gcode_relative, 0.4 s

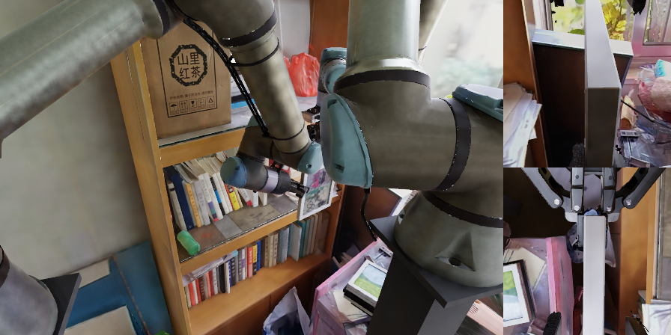R 496 -358 548, 0 0 -100, 94 34 0, 46. L 473 -294 451, 30 -81 -50, -94 -35 0, 17. Camera -234 60 967, 84 -21 -49, -24 -97 0

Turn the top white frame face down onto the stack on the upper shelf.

T1 G91 G1 X-0.2 Y2.5 Z-26.1 A1.2 B0.2 C0.1 S30.9
T2 G91 G1 X0.0 Y0.0 Z0.0 A0.0 B0.0 C0.0 S0.0
